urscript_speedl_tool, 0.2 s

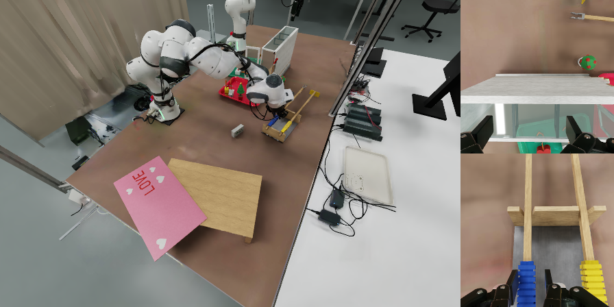R 275 784 851, 27 91 33, 79 -2 -61, 35. L 415 462 1426, 0 100 1, -52 1 -85, 87. Camera 864, -2 81 59, 100 2 0

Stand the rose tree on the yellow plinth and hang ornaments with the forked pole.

speedl(in_tool([-0.098, -0.042, -0.068, -0.01, -0.57, 0.01]), a=5) # right
rq_move(222) # right
speedl(in_tool([0.000, 0.000, 0.000, 0.00, 0.00, 0.00]), a=5) # left
rq_move(0) # left
